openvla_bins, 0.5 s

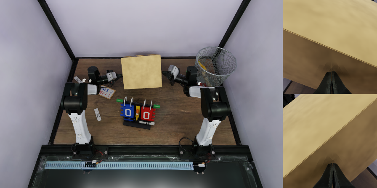R 141 -135 994, -84 -37 40, 47 -86 18, 0. L -130 -120 1027, 93 -24 27, 28 95 -12, 0. Camera 959, -1 -52 -86

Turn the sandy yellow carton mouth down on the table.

132 125 129 127 130 133 0 125 128 131 124 126 125 0
